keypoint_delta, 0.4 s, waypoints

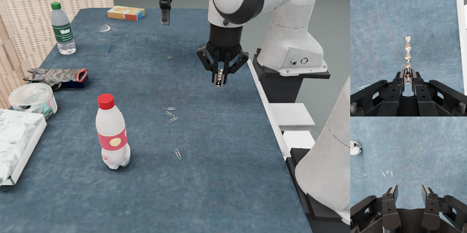R -25 281 756, -1 92 -40, 3 40 91, 42. L 119 391 623, 0 100 1, 97 0 -23, 11. Camera 468, 0 64 77, 100 0 0

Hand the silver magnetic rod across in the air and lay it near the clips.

R495500468504486483501495479 L472458488491499512512499485
